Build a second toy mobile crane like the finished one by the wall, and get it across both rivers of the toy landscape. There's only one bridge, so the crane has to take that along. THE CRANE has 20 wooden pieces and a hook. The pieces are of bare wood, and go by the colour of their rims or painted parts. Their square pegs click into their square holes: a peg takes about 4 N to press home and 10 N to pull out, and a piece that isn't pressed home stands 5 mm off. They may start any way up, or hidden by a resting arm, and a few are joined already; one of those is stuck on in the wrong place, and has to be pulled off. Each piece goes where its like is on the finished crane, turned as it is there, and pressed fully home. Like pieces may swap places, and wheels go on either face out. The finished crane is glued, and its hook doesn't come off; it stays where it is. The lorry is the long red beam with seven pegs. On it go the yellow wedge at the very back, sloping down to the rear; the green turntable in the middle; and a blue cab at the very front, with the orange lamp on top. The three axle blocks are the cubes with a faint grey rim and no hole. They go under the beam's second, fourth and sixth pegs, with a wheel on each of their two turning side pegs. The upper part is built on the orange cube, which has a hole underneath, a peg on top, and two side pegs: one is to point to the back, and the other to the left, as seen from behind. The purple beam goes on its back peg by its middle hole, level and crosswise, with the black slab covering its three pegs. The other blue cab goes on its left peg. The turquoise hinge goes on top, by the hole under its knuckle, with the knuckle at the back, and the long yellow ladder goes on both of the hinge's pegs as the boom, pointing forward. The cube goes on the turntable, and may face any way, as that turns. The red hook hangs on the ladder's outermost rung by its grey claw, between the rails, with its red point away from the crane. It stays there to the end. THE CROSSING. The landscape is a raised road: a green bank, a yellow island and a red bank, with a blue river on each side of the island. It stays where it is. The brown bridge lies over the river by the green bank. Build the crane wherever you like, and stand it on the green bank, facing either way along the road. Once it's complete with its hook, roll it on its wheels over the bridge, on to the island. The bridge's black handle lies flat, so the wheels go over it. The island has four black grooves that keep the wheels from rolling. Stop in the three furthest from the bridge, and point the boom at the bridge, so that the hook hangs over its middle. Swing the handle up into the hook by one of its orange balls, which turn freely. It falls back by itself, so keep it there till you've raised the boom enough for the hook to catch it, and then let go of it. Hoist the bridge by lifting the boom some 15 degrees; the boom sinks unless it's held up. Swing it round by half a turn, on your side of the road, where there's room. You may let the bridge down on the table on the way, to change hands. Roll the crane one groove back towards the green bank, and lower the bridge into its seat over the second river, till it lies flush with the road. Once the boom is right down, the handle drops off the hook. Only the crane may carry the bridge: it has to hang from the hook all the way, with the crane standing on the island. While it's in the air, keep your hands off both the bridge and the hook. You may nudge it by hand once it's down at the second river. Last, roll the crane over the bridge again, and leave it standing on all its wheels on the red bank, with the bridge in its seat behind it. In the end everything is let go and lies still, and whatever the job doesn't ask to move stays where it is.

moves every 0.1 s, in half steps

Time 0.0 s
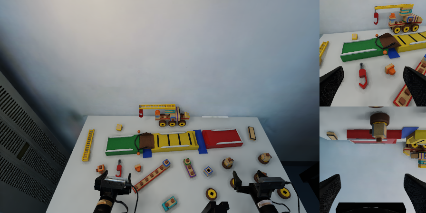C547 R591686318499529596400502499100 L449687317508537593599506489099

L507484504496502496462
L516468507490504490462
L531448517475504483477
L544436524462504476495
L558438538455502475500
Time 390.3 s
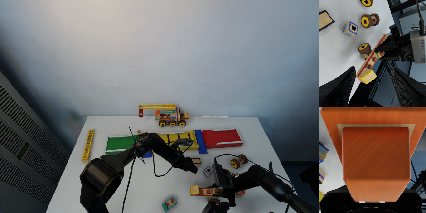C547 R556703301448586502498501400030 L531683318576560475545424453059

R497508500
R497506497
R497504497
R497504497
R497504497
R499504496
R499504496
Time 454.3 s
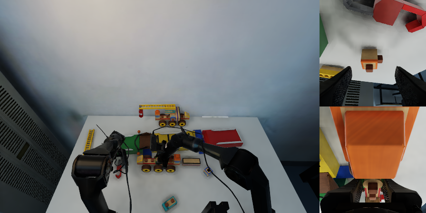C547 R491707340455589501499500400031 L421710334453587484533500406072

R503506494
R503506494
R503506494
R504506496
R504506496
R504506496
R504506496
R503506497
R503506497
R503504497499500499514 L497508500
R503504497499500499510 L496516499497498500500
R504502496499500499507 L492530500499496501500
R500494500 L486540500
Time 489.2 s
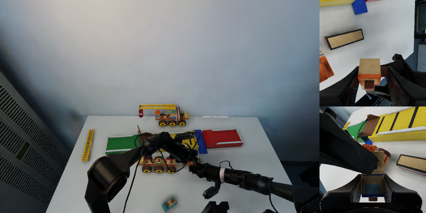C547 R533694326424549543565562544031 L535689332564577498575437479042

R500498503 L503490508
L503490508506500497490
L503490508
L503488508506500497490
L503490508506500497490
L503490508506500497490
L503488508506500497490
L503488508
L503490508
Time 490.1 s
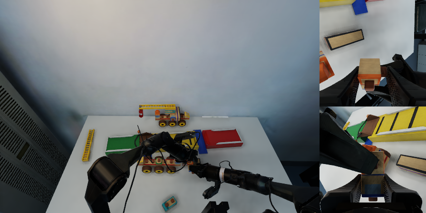C547 R533694326424549543565562544031 L534689332564577498575437479042

L503490508
L503488508
L504488507
L504490507
L504490507
L503490508
L503490508
L504490507
L504490507
L504488507
L503490508
L503490508
L504490507
L504490507
L504488507
L503490508
L503490508506498497523
L503490508506498497523
L503490508506498497519
L503490508
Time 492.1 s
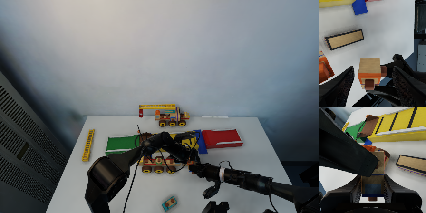C547 R533694326424549543565562543031 L535689332564577498575437479064

L501488507
L499486507
L489470506
L480456503
R503502500500502500490 L467436507
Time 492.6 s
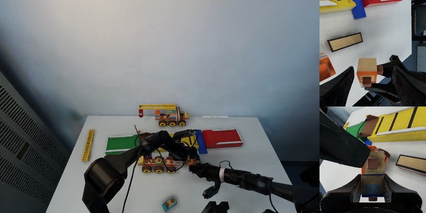C547 R533694326424549543565562543031 L533684333565576501574436478064

R507504501497504500490 L459422510500498500500
R527518507486524492490 L439436538500486500500
R548532511473542485490 L424456565500476500500
R572546507460560480490 L434478561501478501500
R586552498453570482490 L451488547501484501500
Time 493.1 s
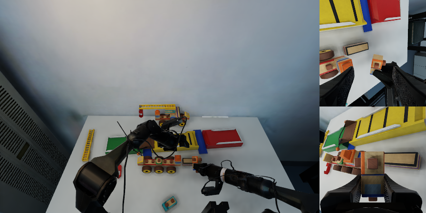C547 R541697328440561552577561517031 L521675343565575509576436487064

R592550487450574482490 L475492523501492501500
R592550476449576480490 L489492509
R571544486448576479490 L494492503
R548538497446572478490 L496492501
R523534500446570475490 L497492500
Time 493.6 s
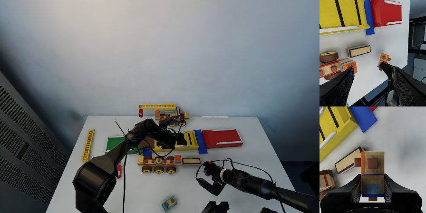C547 R555705327479585549577545455031 L520675345565575511576436489064

R510538496446568469490 L497492500
R500538480448568465490 L496494499
R497536469449566461490 L496494499
R498542465459552465490 L496494499
R501548465467538470490 L496494499
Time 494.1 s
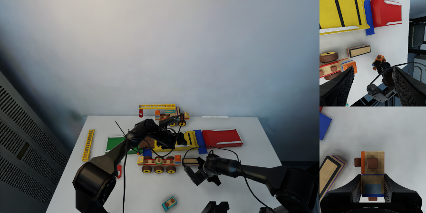C547 R554712325512597522555512418031 L520675345565575511576436489064

R506546475480520480490 L496494499
R504540484490508487490 L497494500
R506528492496502493490 L497496500
R503520494
R504512496
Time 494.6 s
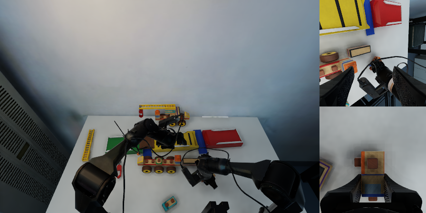C547 R554718322521597512547501412031 L519674345565575511576436489064

R507510496499496496490
R508510494497496494490
R508508494497496494490
R508508494497496494490
R507508496499496496490
R507508496499496496490
R507508496499496496490
R508508494497496494490
R508508494497496494490
R507508493499496496490
R506508494499496496490
R506508494499496496490
R507508496499496496490
R507508496499496496490
R508508494497496494490
R508508494497496494490
R508508494497496494490
R507506496499496496490
R506506494499496496490
R507506496499496496490
R507506496499496496490
R507506496499496496490
R506506497
R506506497
R506506497499496496524 L486496514501494499500
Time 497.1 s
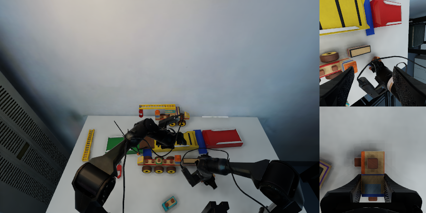C547 R554719322521597512547501412033 L519674345565575511576436489064

R506504497499496496524 L470492530501488499500
R506504497500496497519 L444486554506478497500
R506504497 L425482569507472496500
R506502497 L442484555507478496500
R506500497 L466490534506486497500
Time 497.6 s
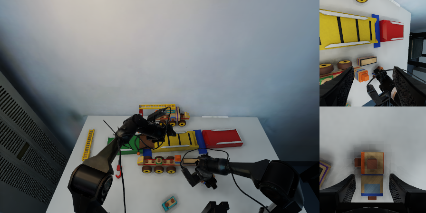C547 R554719322521597512547501412053 L507672355563575522577436498064

R503482494 L490492516504494496500
R499466493 L500494508
R496446493500504497509 L501496507
R493434493500512500509 L501498507
R493446496501536507500 L501500507
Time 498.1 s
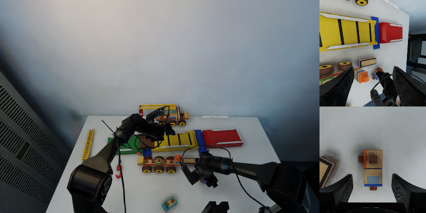C547 R553711321521597513543502410061 L506671356564574523576435498064

R496464499504558513500 L501500504
R497480503506574517500 L501500504
R499486507507584518500 L501502504
R499488510507586518500 L501502504
R497488511506588520500
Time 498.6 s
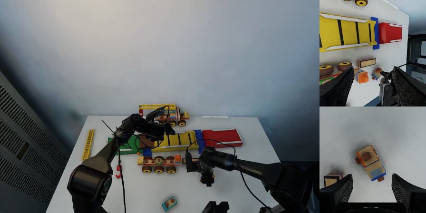C547 R551708322516598508498509400062 L506671356564573524576435498064

R496486513504588518500
R494486514504588518500
R494484517503588520500
R496484516503588520500
R494484517503586520500
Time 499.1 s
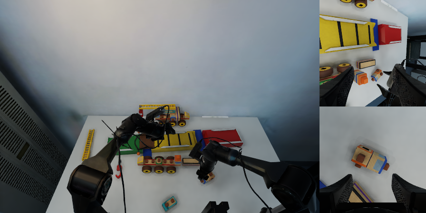C547 R551706325506600504435507425062 L507671357564573525575434498064

R496482518501586518500
R493482521501588518500
R493482524500588520500
R493486524499588518500
R494490525497588517500
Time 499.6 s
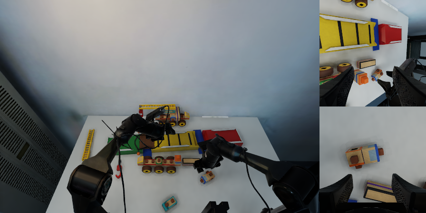C547 R550703328497600502403498477062 L506671356564573525576435498064

R494496525493588516500
R496500527492588514500
R496504527489588514500
R496504527487588513500
R496504530487586513500
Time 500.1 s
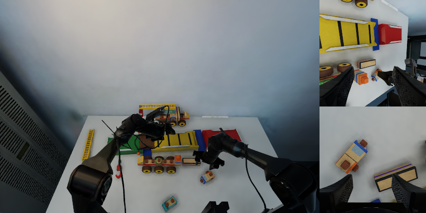C547 R550703333489599500408490539062 L506671356564573525576435498064

R497504531486586511500
R500506531484586513500
R500506531484588513500
R501504533483588511500
R501504533483586511500
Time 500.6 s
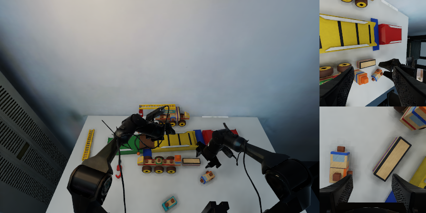C547 R550704339482598499449491586062 L506671356564573525576435498064

R503504531482586513500
R504504533480584511500
R504504527484568510500
R501502521487552507500
R501502513493530504500
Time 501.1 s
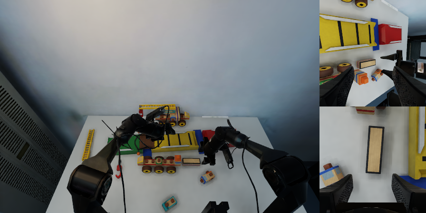C547 R550705344475597500496499600062 L506671356564573525576435498064

R500502508496514501500
R501502504499506501500
hold
hold
hold
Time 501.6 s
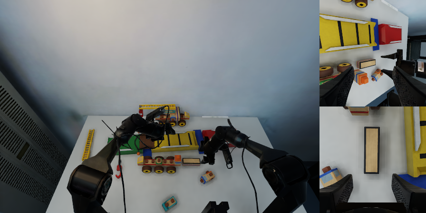C547 R550705344475597500500500600062 L506671356564573525576435498064

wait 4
R486506500
R475510500
R451518502
R436522502
R445518502
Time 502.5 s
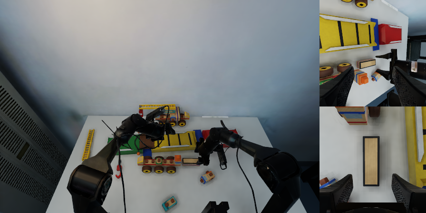C547 R544708344475597499501501600062 L506671356564573525576435498064

R459524502
R472526503
R477526503
R483524500
R487522499
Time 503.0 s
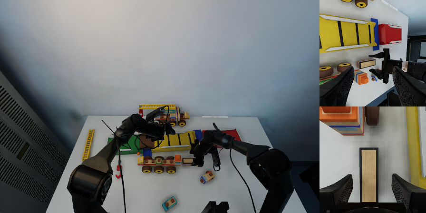C547 R539714346475597500502500600062 L506671356564573525576435498064

R490522496
R493522493
R493518493
R493516493
R493518493
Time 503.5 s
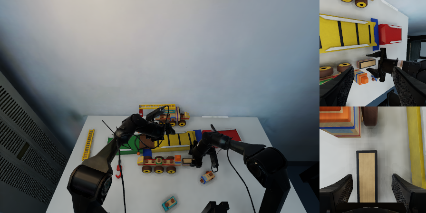C547 R538717346474597501503500600062 L506671356564573525576435498064

R494514492
R496510490
R497506492
R497504492499496499460
R497504492499496499460
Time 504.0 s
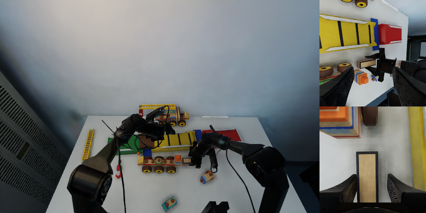C547 R537718346474597501503500600039 L506671356564573525576435498064

R497502492499496499460
R499502493499496499470
R499502493500496500471
R499502493500496500471
R499502493
R497502492
R497502492
R497502492
R497502492
R497502492
R499502493
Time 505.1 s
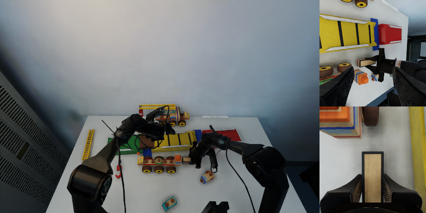C547 R537718346474597501502500600031 L506671356564573525576435498064

R500502494
R500502494
R500502494
R500502494
R500502494
R499502496
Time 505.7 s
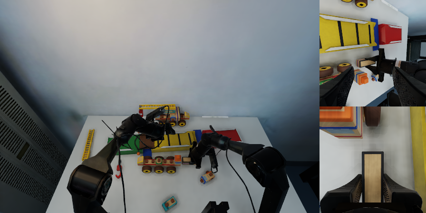C547 R537718345474597501501500600031 L506671356564573525576435498064

R500502497
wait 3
R500494497 L514502486503508503500
R500488497 L531506472504516504500
R506464494499496499490 L562514438510534507500
R513442490499494499490 L585520412516550510500
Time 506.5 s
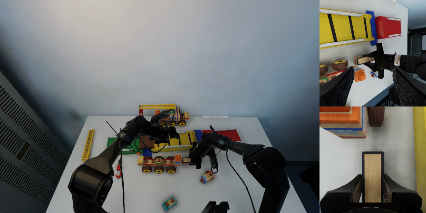C547 R537717344474597499500501600031 L513673350565574519576436488064

R547430473501476499490 L592532394518558513500
R575428459503458497490 L587538387517560514500
R602440438504442496490 L576554384514560514500
R612450422501436496490 L568566384511558514500
R596470426501442499490 L551568401507548513500
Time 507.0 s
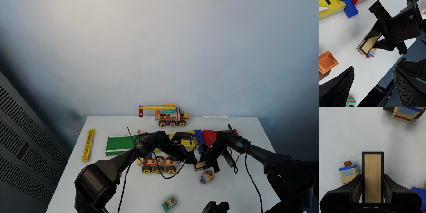C547 R552705332475596491469501595031 L531682325563578498568444452064

R579484435501450499490 L538560419506540511500
R548498463503468500490 L520536455504524507500
R528506486503484500490 L508518480504512504500
R516504501504494499490 L501508496
R510498507 L499506501
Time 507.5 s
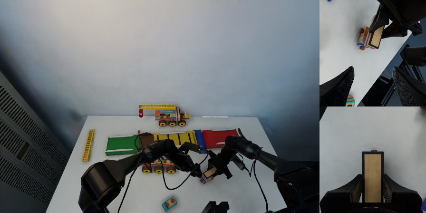C547 R559705324476596485453502588031 L535687317559580491563447443064

R509494511 L499506501
R507494510 L497506500
R507494510 L499504499
R507494510
R507492510
R507492510
R507494510
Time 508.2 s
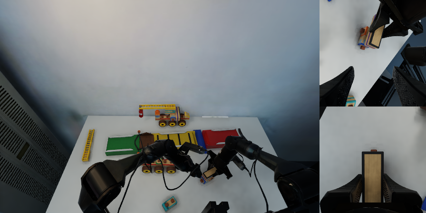C547 R559705324476596486453501588031 L534688317559580491562448442064

R507494510
R507494510
R507496510
R507496510
R506494508
R506494508
R506496508
R506496508
R506494508
R506494508
R507494507
R506494508
R506496508
R507496507
R506496508
R506496508
R507502507
R507506507501504499490
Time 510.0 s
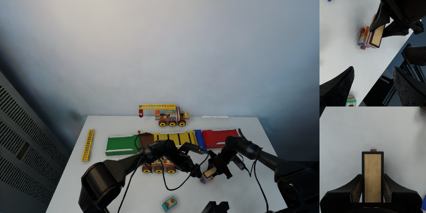C547 R559706324476596486453501588031 L534688317558581491562448442064

R507508507
R506508506
R506506506
R506504506
R506502506
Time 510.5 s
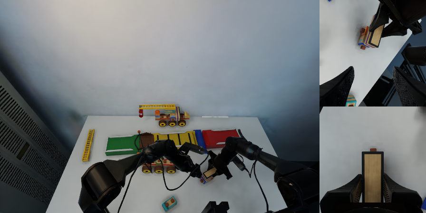C547 R559706324476596487454501589031 L534688317558581491562448442064

R506502506
R504502507
R503500506
R501500504
R501498504
R500498503
R500498503
hold
hold
hold
hold
R500498503
hold
hold
hold
hold
R500500503
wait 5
R500502500
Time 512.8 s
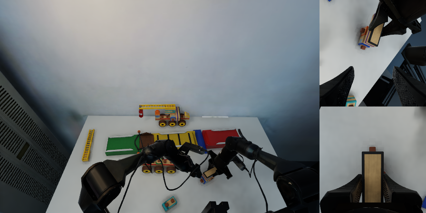C547 R560707325477596487454501589031 L534688317558581491562448442064

hold
hold
hold
hold
hold
R501502499
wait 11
R499502496
R497502497
hold
hold
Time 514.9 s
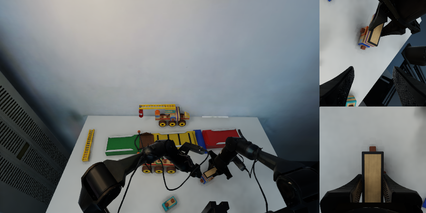C547 R560707325477596487455501589031 L534688317558581491562448442064

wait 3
R499504499
R499508499
R499508499
R500506497
R504510493499498499490
R506512489494498497490
R506516489494498497490
R507520487494500497490
R506518489
R506518489494498497490
R506518489494498497490
R506518489494500497490
R504518487494500497490
R506518486494500497490
R507518487494500497490
R506518489494500497490
R504512490
R503508494496500499490
R503500497499500499490
R500492503500500500490
R500490503
R500486503
R499486501
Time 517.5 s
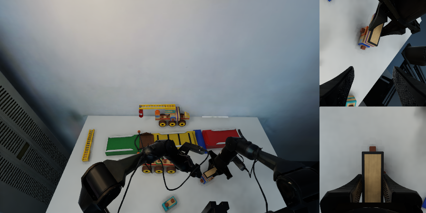C547 R560707325477596487454501589031 L534688317558581491562448442064

R499488501
R499492501
R499496501
R499498501
R499500501
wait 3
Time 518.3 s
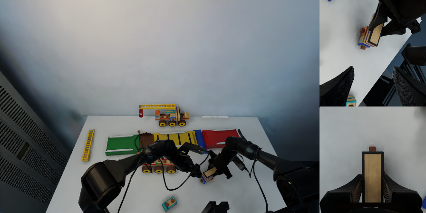C547 R560707325477596487454500589031 L534688317558581491562448442064

hold
R499500501
R499500499
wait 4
R500504500
R500508500
R500508500
R500506500
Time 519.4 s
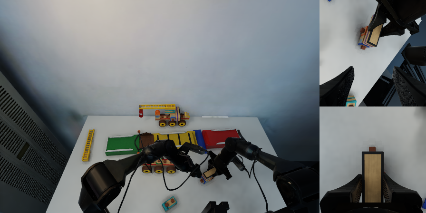C547 R560708325477597488454500589031 L534688317558581491562448442064

R503508497497500500490
R504508493494500497490
R506510492494498497490
R504512493
R504508493
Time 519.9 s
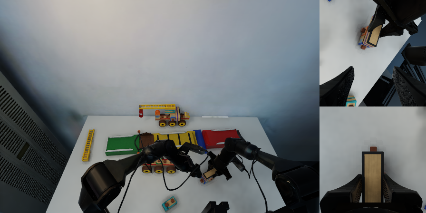C547 R560709325478597487455502589031 L534688317558581491562448442064

R504508493
R504508493
R504508493
R503508494
R503508494
R503506494
R503506494
R501506493
R503506494
R503506494
R504506493
R503506494
R503506494
R501506493
R503506494
R503506494
R504506493
R503506494
R503506494
R501506493
R501506493
R503506494
R504506493
R503506494
R504512493
R507516490494498497490
R508520489494498497490
R510522487493498496490
R510522487493498496490
R510524487493498496490
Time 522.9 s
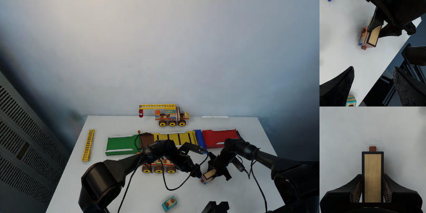C547 R560710324478597486454502589031 L534688317558581491562448442064

R510522487493498496490
R508522486493498496490
R510522484493498496490
R510522484493498496490
R510522484493498496490
R510522487493498496490
R510522487493498496490
R510522487493498496490
R508518489493498496490
R507514490494498497490
R503508494496500499490
R501500499499500501490
R500490500
R500482500
R500478500
R500474503
R500476506
R499482507
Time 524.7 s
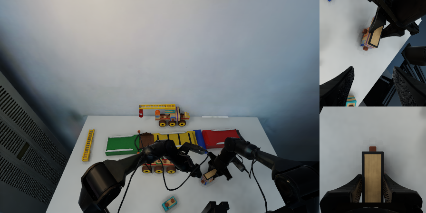C547 R560709323478596484454504589031 L534688317558581491563448442064

R499484507
R500486508
R499486507
R500486506
R500486506
R500486506
R500486506
R500488506
R500490506
R500494506
